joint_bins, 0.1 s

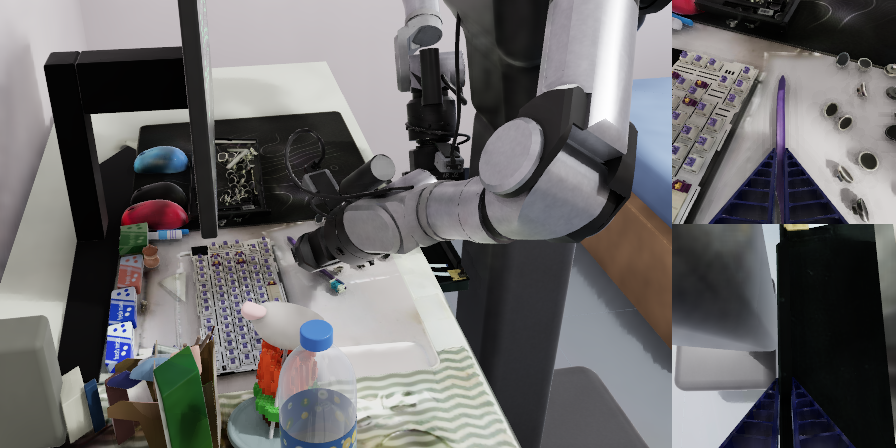R joints -7 -67 78 -120 -14 28 -103, 36 -147 -49, 1 50 -86, 100 0 1, 12. L joints -30 49 -69 -102 47 16 101, 288 8 13, 27 -73 -63, -94 -34 0, 9. Camera 444 1051 688, -16 -85 -50, -98 18 0

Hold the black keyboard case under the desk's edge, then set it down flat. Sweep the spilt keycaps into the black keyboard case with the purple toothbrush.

128 133 127 127 129 133 128 0 128 128 128 128 128 128 128 0
